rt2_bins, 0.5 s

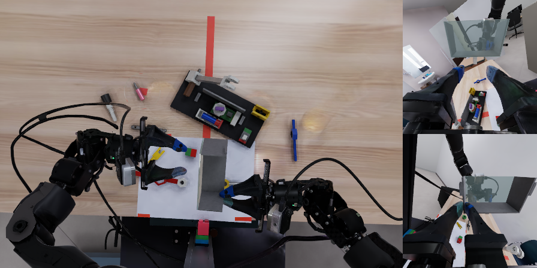R 162 -26 279, -4 99 10, 89 -1 46, 3. L 233 56 275, -10 -98 16, -86 1 -50, 45. Camera 222 20 1209, 7 0 -100, 4 -100 0

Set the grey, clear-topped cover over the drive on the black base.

0 125 132 131 132 123 133 255 128 128 128 128 128 128 132
